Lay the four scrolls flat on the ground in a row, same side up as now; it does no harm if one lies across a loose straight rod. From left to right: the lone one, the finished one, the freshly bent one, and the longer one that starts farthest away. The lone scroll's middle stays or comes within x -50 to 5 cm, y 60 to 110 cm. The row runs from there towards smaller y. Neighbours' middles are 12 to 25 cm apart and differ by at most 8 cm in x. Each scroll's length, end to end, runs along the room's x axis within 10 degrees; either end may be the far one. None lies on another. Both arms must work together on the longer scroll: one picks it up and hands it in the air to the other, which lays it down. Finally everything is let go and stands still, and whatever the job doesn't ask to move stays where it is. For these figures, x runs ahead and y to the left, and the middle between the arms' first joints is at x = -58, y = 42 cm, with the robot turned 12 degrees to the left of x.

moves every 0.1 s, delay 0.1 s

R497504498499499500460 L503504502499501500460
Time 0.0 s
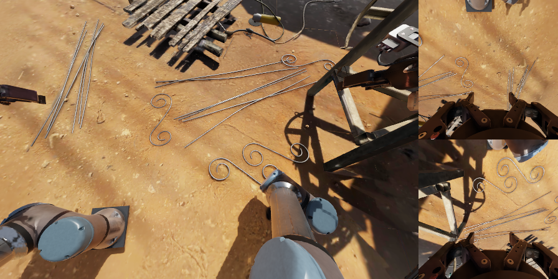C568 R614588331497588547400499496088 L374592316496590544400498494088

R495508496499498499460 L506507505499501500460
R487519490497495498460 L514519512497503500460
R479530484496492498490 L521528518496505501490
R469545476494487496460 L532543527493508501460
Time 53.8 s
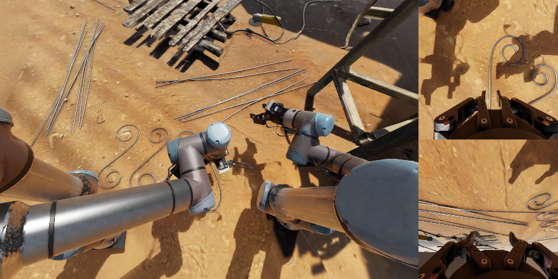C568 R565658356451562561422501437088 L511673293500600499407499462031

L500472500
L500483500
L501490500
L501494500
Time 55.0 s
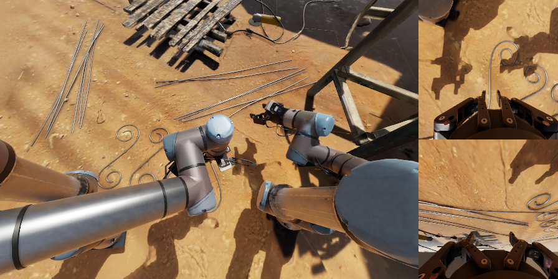C568 R565658356451562561422501437088 L511666293500600499407500462031

hold
hold
hold
hold
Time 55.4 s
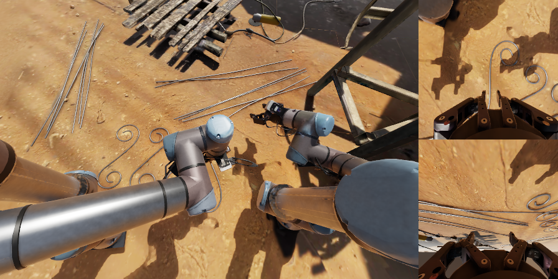C568 R565658356451562561422501437088 L511666293500600499407500462031

hold
hold
hold
hold
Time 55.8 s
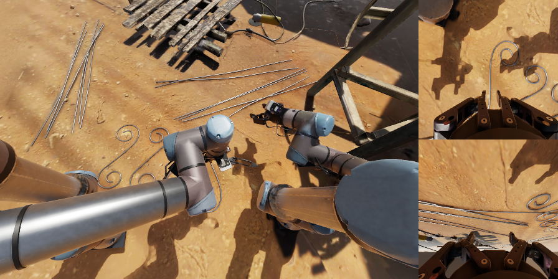C568 R565658356451562561422501437088 L511666293500600499407500462031

done
